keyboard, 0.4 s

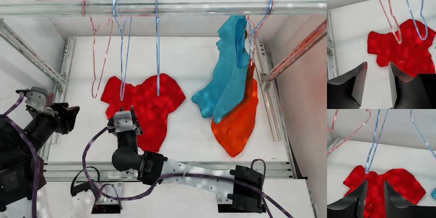R -112 591 214, -13 -1 99, 99 -4 13, 28. L -279 542 204, 26 35 90, 96 1 -28, 36. Camera 900, 1 94 35, 100 -1 0

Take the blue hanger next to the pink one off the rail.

R> a16 f4 w2 e1 x1 L> a16 f9 s1 e1
